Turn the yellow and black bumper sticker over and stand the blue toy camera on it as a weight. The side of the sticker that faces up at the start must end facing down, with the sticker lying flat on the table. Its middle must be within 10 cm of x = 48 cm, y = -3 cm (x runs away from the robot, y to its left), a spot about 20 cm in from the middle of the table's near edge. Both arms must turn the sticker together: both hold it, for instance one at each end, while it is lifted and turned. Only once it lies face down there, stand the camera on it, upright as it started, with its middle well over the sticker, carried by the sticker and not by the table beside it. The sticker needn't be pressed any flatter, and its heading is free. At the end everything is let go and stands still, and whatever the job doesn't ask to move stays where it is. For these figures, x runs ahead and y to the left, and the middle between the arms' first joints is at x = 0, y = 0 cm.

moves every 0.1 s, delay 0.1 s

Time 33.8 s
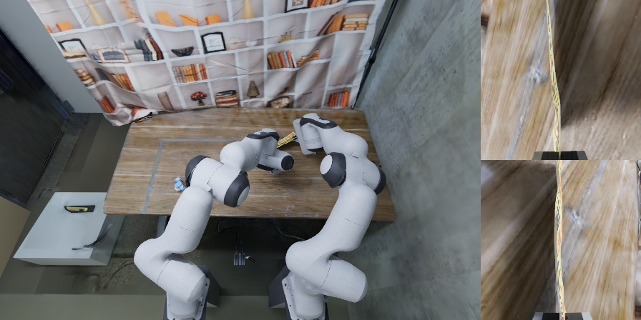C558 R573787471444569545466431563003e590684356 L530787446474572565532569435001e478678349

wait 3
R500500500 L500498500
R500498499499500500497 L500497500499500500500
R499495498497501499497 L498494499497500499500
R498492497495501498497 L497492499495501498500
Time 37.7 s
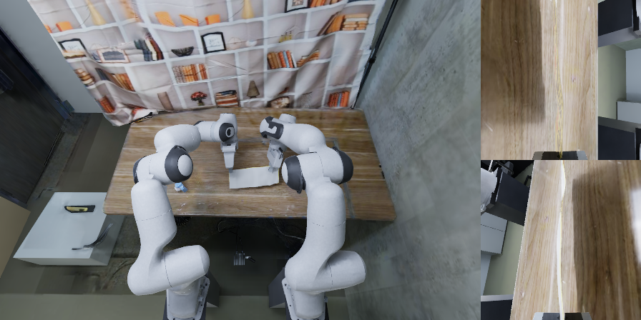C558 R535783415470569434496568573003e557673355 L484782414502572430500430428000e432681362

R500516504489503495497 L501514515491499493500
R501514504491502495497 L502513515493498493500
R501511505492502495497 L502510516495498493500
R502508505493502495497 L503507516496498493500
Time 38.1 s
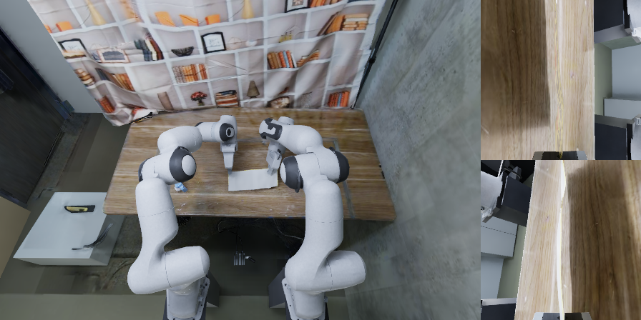C558 R534787413469563429497574567003e557679358 L484786413501565424499424435000e433688365

R502506506495502495497 L503505516498498493500
R502504506496502495497 L503503515499498492500
R502503506496502495497 L503502515499498492500
R502503505496501495497 L503502514499498493500
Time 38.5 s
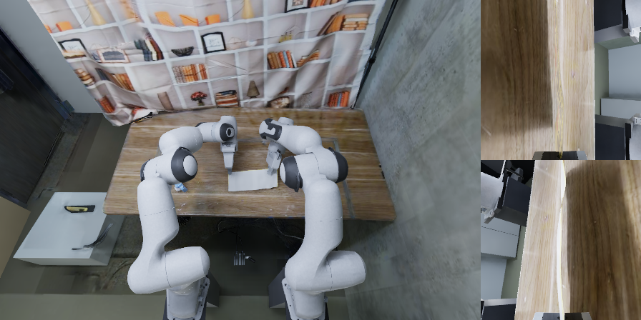C558 R534788414469562428498575566003e557681359 L483786414501564423499423436000e434690366

R502503505496501495497 L503502514499497493500
R502504505497501496497 L503502513499497494500
R502504505498500496497 L503501512500497495500
R502503503 L502498509501498497500
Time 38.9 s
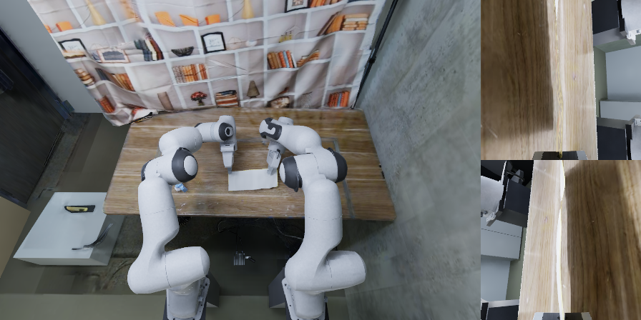C558 R534788415469560427501577563003e557682360 L484788416505562422496422437000e434692367

L502497506
L501496504
R500499498 L501496501
R500499498 L500497500
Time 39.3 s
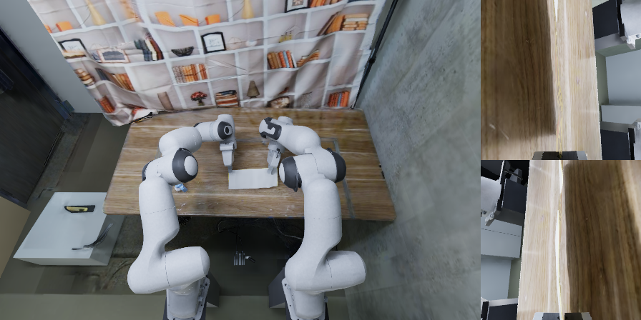C558 R534789415471561426502578563003e557684361 L484787417507563423495423437000e434694367

R499499498 L500498499
R499499498 L499498498
R499499498 L499498498
R499499498 L499498498
R499499498 L499498498
R499499498 L499498498
R499499498 L499499498
R499499498 L499499498
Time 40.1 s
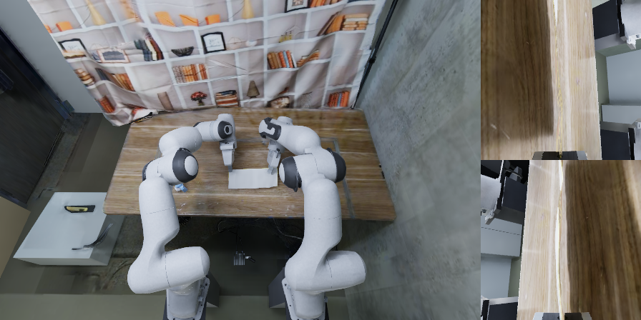C558 R534789415471561426502578563003e557684361 L484787418507563423495423436000e434694367

R499499498 L499500498
R499499498 L500500498
L500501498
L500501498
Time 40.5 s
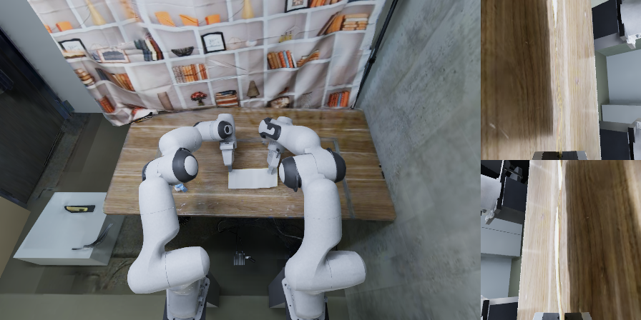C558 R534789415471560426502578563003e557684361 L484787417507563423495423436000e434693367

hold
hold
hold
hold
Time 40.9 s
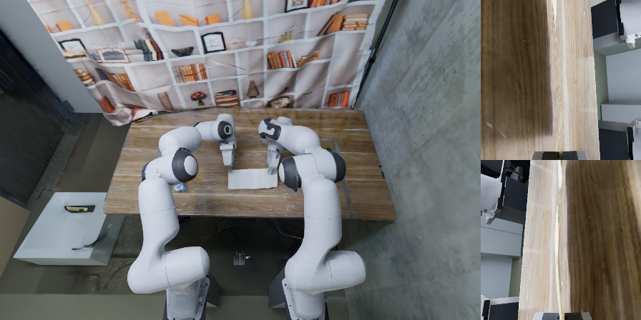C558 R534789415471560426502578562003e557684360 L484786417507563423495423437000e434693367

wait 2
L501502500
L501502500
R500502503503501501508 L501503501
R500503504504501500500 L501504502502500500500
R500506505508500501500 L501507504505500500500
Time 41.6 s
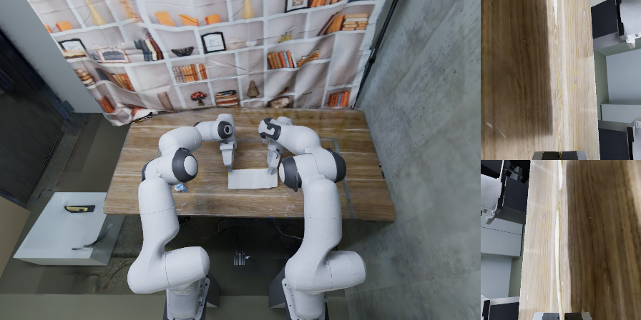C558 R534789415471561426502577563003e557683360 L484787417507563423495423436000e434693367

R500508506510500501500 L500509506508500500500
R500511506514500501500 L500511507511501500500
R499513506517499501500 L500513507513501500500
R499515505519499501500 L499516508515501500500
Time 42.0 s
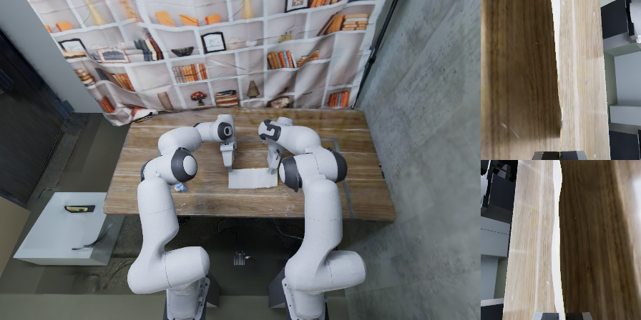C558 R534791417471568433503571570004e557680359 L484789419508568427496427431000e433691366

R499517504520499501500 L499519507516501500500
R499519502520499501514 L499520506516502500514
R499521501519499501500 L499522505516502500500
R499520498516499502500 L499520502513502500500
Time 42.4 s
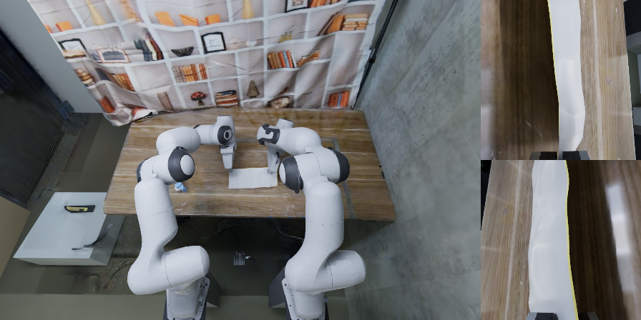C558 R534795420473582449504554584018e556674355 L485793421509579440496440420015e432687365

R500515495512499502494 L496515501511502501492
R502509495507499502500 L492507502507502501492
R502507495504499503500 L491503504506502502500
R502508495502498503500 L491504505504501502500
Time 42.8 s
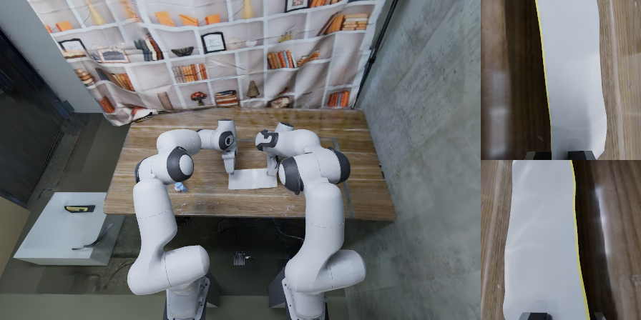C558 R534797419473586457505546589017e555672353 L487796420509583445495445417009e431685364

R502510496502498503500 L491507505504501501500
R502510497501498503500 L490508506503501501500
R502511497501498502514 L490508506503501501500
R502510497501499502508 L491507506
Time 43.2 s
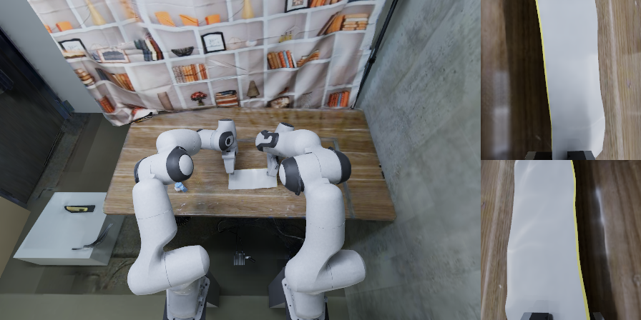C558 R534797419473586458504545589019e555671353 L487796420509584446495446416009e431684363

R502508496500499502505 L491507505
R500504505500500502505 L492506504
R501502512500500501505 L493505504
R501500520499500501505 L494505503
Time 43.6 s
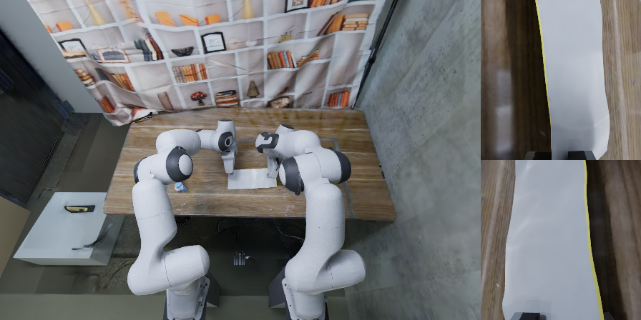C558 R534798418472587458502544590028e555671353 L486796421508584447495447415010e431684363

R501498526 L496504502
R502495529 L497506502
R502494529 L499507501
R503493525 L501509501
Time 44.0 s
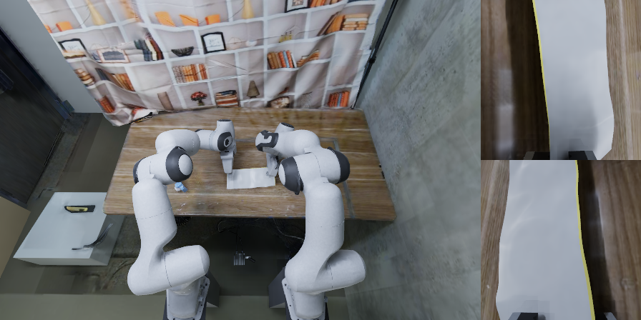C558 R534798422472587459502543590029e555673354 L484797422507585448496448415010e431684363

R503493522 L503510500
R503494517 L504509499
R503495513 L504507498
R503496510497500499500 L504506500499501499508
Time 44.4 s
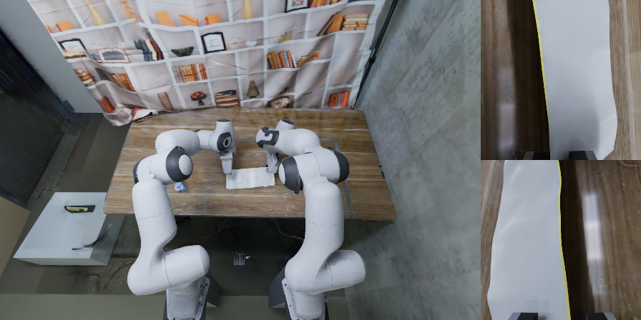C558 R534797426471587460502542591029e555674355 L483798422507585448496448415011e431684364

R503496508497500499500 L504505502499501499508
R503496508 L505504507499501499513
R502496507 L508499513498501499508
R500497505 L510492518498501498506
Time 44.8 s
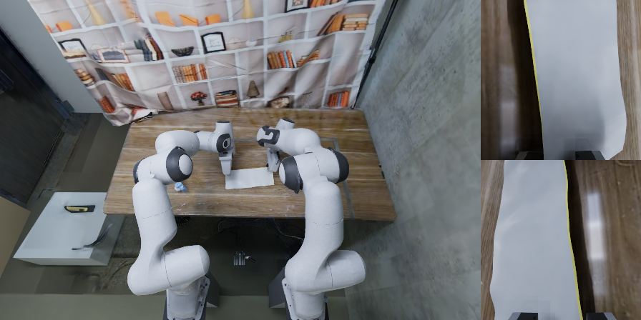C558 R535797427471586458501544590029e556676356 L482800423506586449496449414023e431686364

R498498502 L511488523
R498499500 L510486520497501499500
R498499499 L510486515496501499500
R499500498 L510488509495501499500
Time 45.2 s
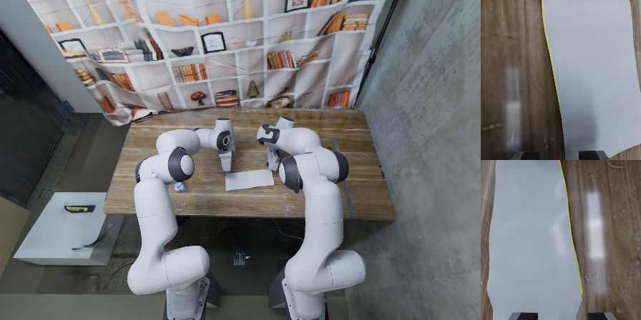C558 R534796428471586458502545589029e556677357 L482799428507587451496451413023e431687365

L510490505495501499500
L509492502495501499500
L509492501495501499500
L509492501495501499500
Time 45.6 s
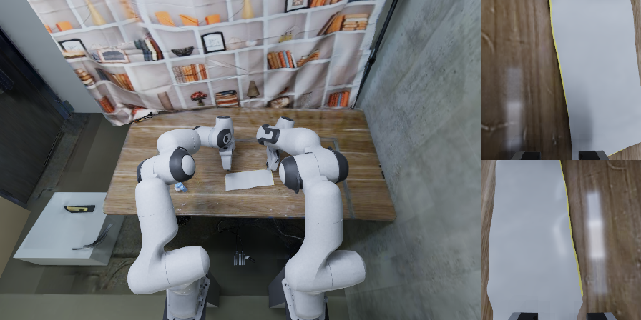C558 R534796428471586458502545589029e556677357 L482798429507587451496451413023e432688365

L509491501495501499500
L509492501496501499500
L507493500497500498500
L504496499
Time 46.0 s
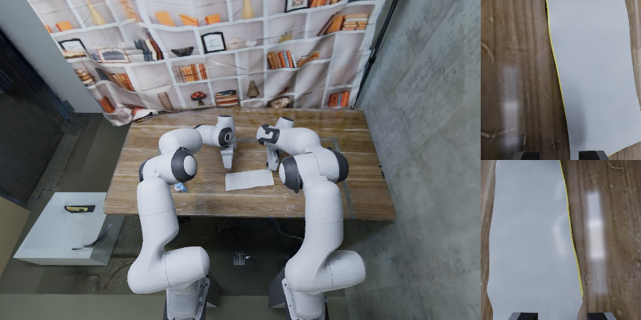C558 R534796428471586458502545589029e556677357 L484797430506585448495448414023e434689366

L501498499
hold
hold
L498500499
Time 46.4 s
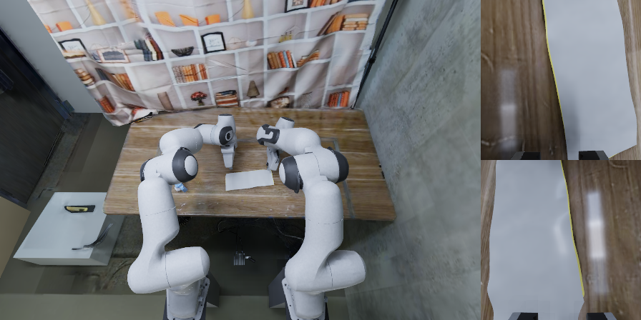C558 R534797428471586457502545589029e556677357 L485796430507585447495447415023e434690366

L498500499
hold
hold
hold
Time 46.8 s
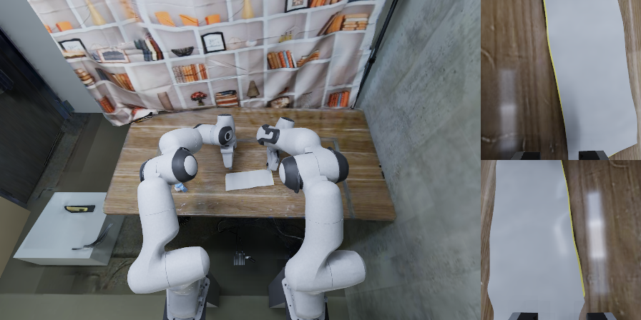C558 R534797428471586457502545589029e556677357 L484796430507584447495447415023e434690366

L501499498
L501499498
R501494500501501499540 L500496498501498502540
R502490500501502499540 L498492498501496503540
R505478498502503497535 L492482496502489508540
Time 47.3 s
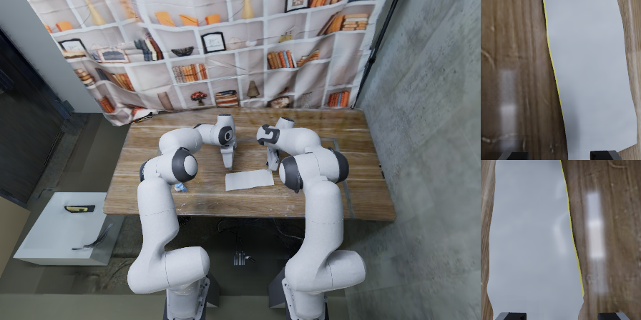C558 R534796428471586458502545590054e556676356 L484796430508584447495447415048e434689366

R507467496502505495513 L487472495504482512520
R514454490504508492506 L476460490506473518508
R520444485505510490500 L467452485509466522500
R528438475506512488500 L453451476511459525500
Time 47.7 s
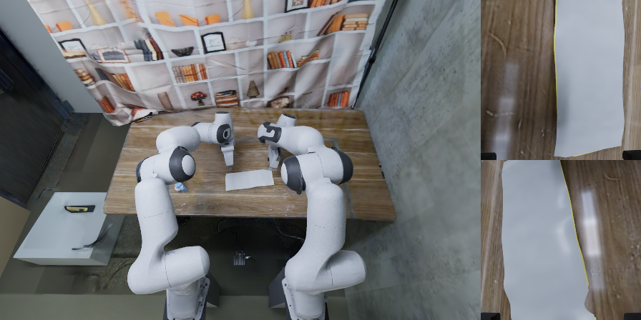C558 R536788428473588462508542591075e557669352 L482790430509586449515449416077e432683363

R533435468507514487500 L443453468512454527500
R536439460507515486500 L433460458513451527500
R537443454508515487500 L428466452513449526500
R538450450508515487500 L426474447513447524500
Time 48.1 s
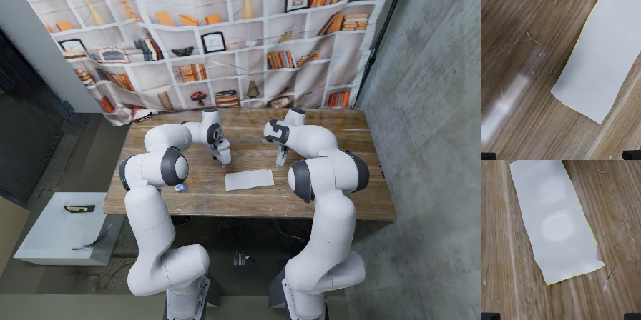C558 R547770422480593471524534591075e559655337 L467778425508592461561464429077e430665351

R539455449509515488500 L426479446514446522500
R538460449509516489500 L428485446514446520500
R537463450510516490500 L430489447515446518500
R533468454510515491500 L438492451514448515500
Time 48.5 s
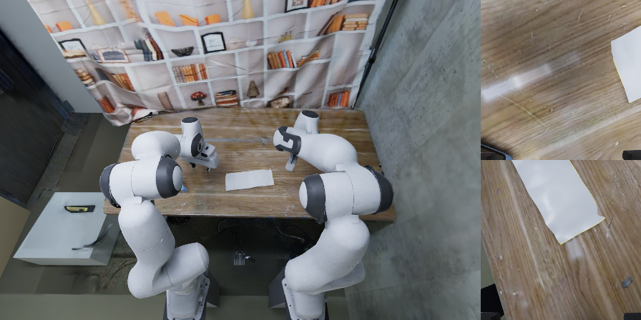C558 R559757409488597481540522589075e562643318 L445774413506596474594486469077e430650334

R530471458509515492500 L445495456514450513500
R524476465509514494500 L456497463513455511500
R521479471508513495500 L464498469513459509500
R517483478507511496500 L473498477511464507500
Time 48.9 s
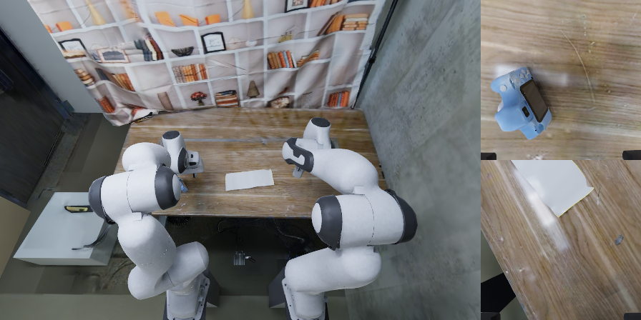C558 R568749398495599491553510584075e565638301 L428775402503599486599499516077e431644323

R515485483507510496500 L479498482510468505500
R512488488506508497500 L485497487509474504500
R509490491505507498500 L488497490508478503500
R506492495503506499500 L492496493507484503500
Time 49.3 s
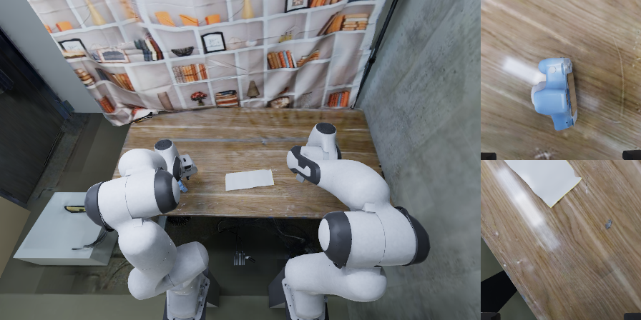C558 R572745393499600498560502580075e567636290 L421776397502600494589501546077e431642319

R505494497502505499500 L495495495506488502500
R504496499502504499500 L497495497505492502500
R503497501501503499500 L498494498504495502500
R503498501 L498494499504496502500
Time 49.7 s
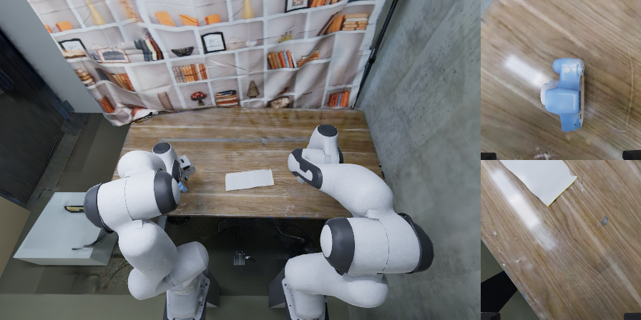C558 R573744392500600499562500578075e567636288 L421776396501600497584501554077e431642318

R503498502 L498494499504497501500
R502498502 L498494499504498501500
R502498502 L499495498503498501500
R502498502 L500496498
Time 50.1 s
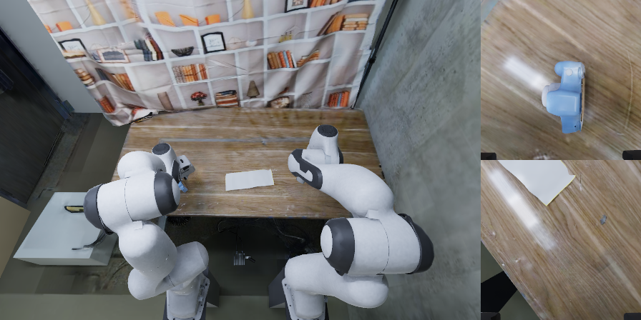C558 R573744392500600500563500578075e567636287 L420776396501600499583500555077e432641317

R502498501 L501498499
R502499501
hold
hold
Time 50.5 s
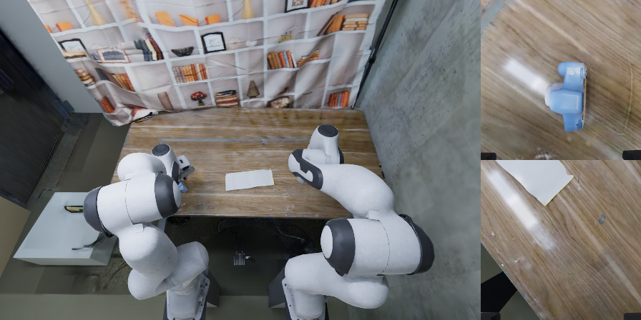C558 R574744392500600500564500577075e567636287 L420775395500600500583500556077e432641316

hold
hold
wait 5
L498505503501501497500
L496509505503501495500
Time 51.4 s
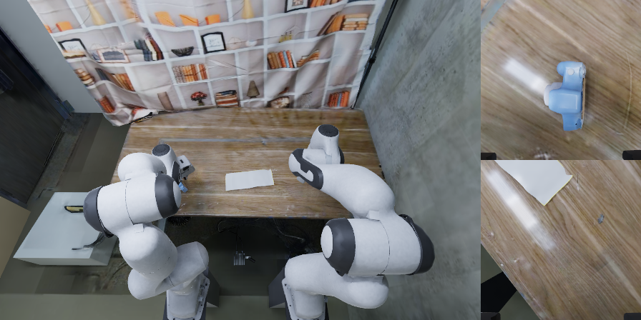C558 R574744392500600500564500577075e567636287 L420775395500600500583500556077e432641316

L491519510506502491500
L486528514508502488500
L483536515508503487500
L484541517508503487500
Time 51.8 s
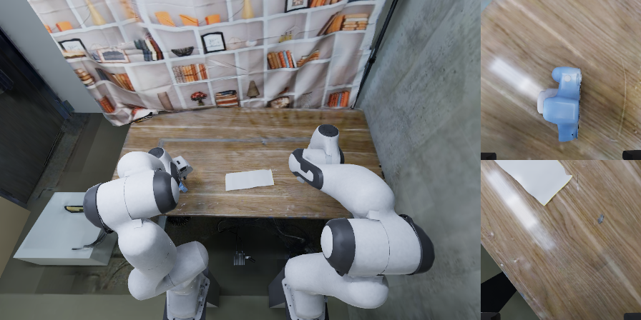C558 R574744392500600500564500577075e567636287 L418779397509599507582489557077e430643320

L491541517506503491500
L499539517504503494500
L504534516502503496500
L507529515502503497500
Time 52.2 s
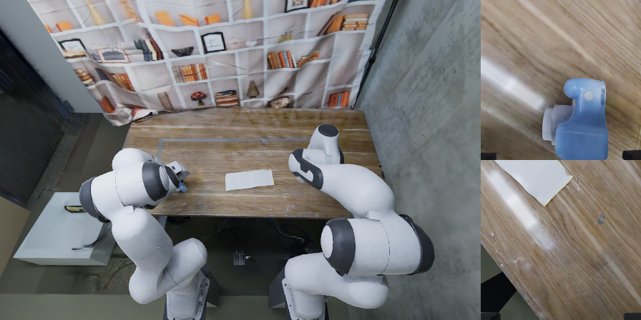C558 R573744392500600500564500577075e567636287 L415791399517598511581480555077e421649330

L506524514502502498500
L504520513502502498500
L503515511
L503512511
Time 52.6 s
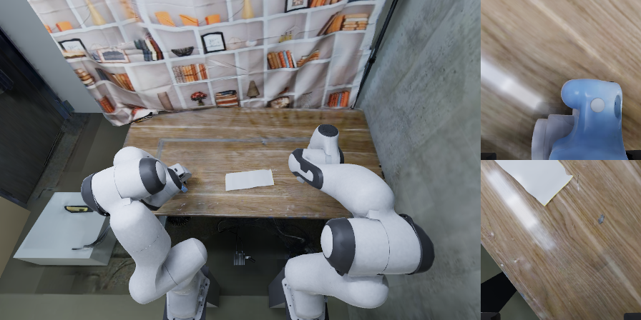C558 R574744392500600500564500577075e567636287 L417797400518598511581479555077e418653335

L503507510
L502504509
L502502509
L502501508
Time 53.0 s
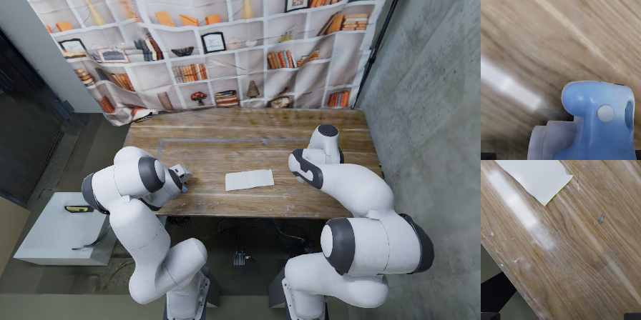C558 R574744392500600500564500577075e567636287 L417799401518598511581479555077e416655337

L502500508
L502501508501502499495
L501501507501502499495
L500501504501501499490
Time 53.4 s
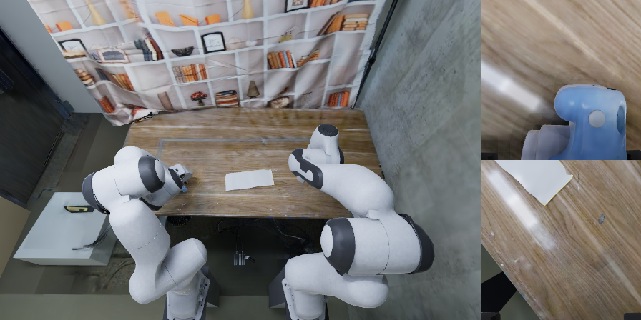C558 R574744392500600500564500577075e567636287 L417799402518598512581478554071e416655337

L500501502500501500490
L500500500500500500490
L499500499500500500490
L499499499500500500490
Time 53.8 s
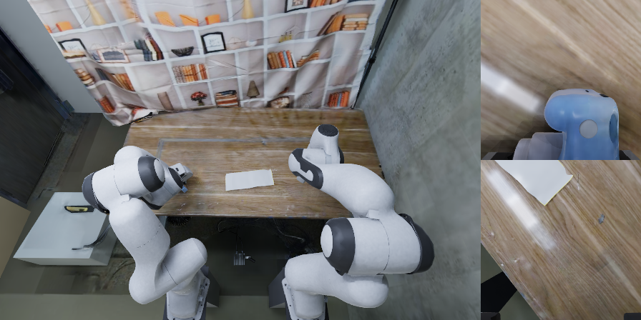C558 R574744392500600500564500577075e567636287 L417799403519597512582477553050e416656338

L499499499500500500490
L500499499500500500490
L500499499500500500495
L500499499500500500495
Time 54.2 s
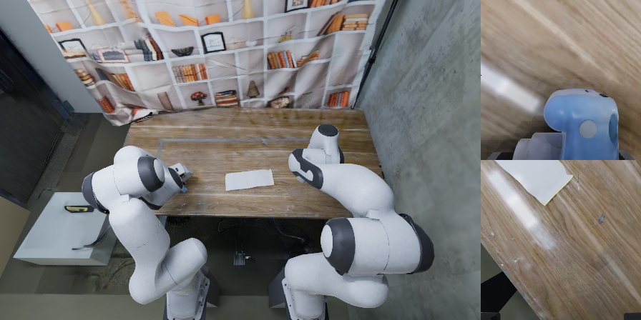C558 R574744392500600500564500577075e567636287 L417799403519597512582477553049e416656337

L502497499500499500495
L504494499500497500505
L510488500499493501500
L515482501499490501500
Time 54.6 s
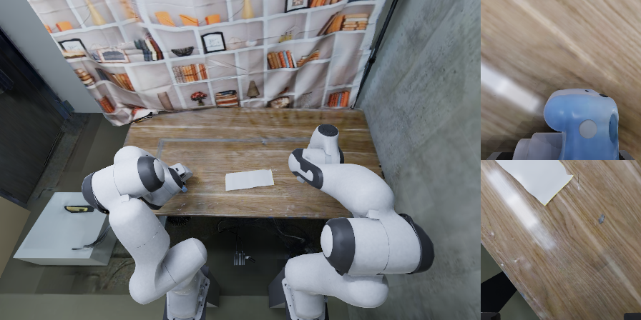C558 R574744392500600500564500577075e567636287 L418799403519597512581477554049e416656337

L526474502499485502500
L534468501499482502500
L547466500499478503500
L556465499499476503500
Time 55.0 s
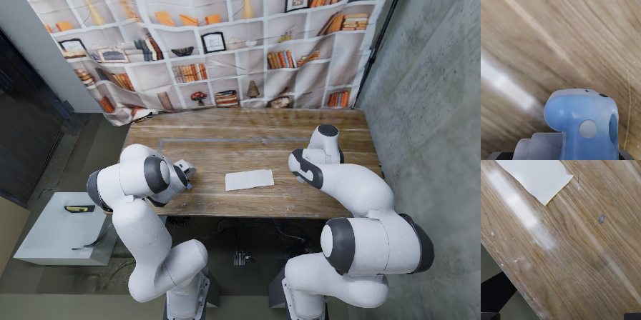C558 R574744392500600500564500577075e567636287 L425795406518597514573477564049e422653337

L566468499499474503500
L573472500500472503500
L577478501500471503500
L578483502501472502500
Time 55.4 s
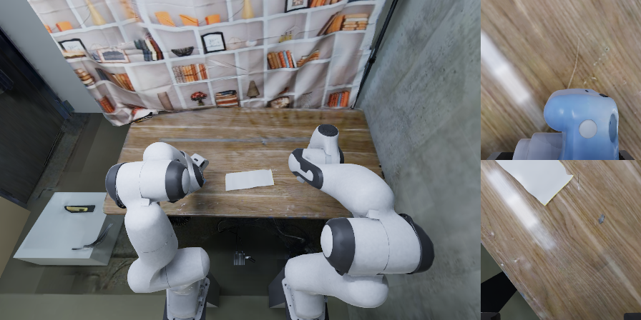C558 R574744392500600500564500577075e567636287 L445788408513598516556480580049e437649334

L576488503501473502500
L573492505502473501500
L567496508503474501500
L562501511503475501500
